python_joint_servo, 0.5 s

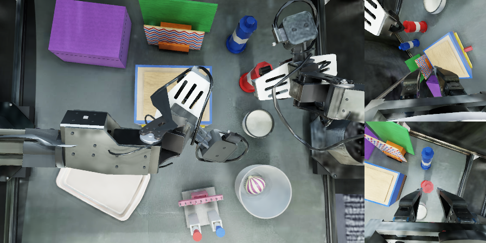R joints -13 -19 40 -31 60 73, 158 -219 164, 48 9 -87, 30 -95 7, 36. L joints -2 17 -7 35 66 21, 107 -32 202, 51 -29 -81, -65 48 -59, 35. Camera -5 -1 700, 8 -3 -100, 0 -100 3
right.servo_j([-0.221, -0.330, 0.692, -0.548, 1.045, 1.281])
right.gripper.move(0.036)
left.servo_j([-0.029, 0.300, -0.121, 0.619, 1.145, 0.365])
left.gripper.move(0.035)

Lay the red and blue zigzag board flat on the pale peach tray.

right.servo_j([-0.193, -0.362, 0.649, -0.532, 1.110, 1.260])
left.servo_j([0.479, 0.307, -0.090, -0.084, 0.975, 0.720])
left.gripper.move(0.027)
